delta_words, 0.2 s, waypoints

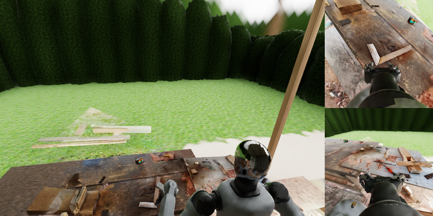R 725 1172 953, -36 59 72, 91 3 42, 102. L -43 1223 883, -34 88 32, 49 -12 86, 71. Camera 1299, 0 39 92, 100 0 0

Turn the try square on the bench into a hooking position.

L left 19 down 9 away 3 tipnear 4 ccw 8 tipright 2 close 1
